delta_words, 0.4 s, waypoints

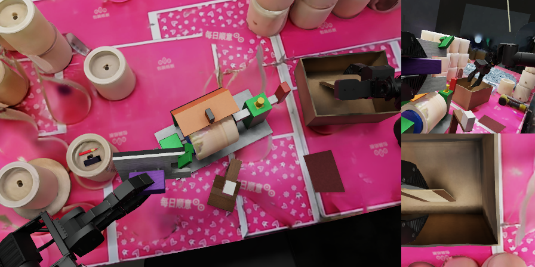R 435 895 384, -2 91 41, -6 -41 91, 40. L -108 660 63, 76 22 62, -1 95 -32, 24. Camera 1021, 0 97 25, 100 0 0

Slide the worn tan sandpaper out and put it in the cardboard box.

R up 20 near 6 tipaway 0 open 1 L right 0 close 24
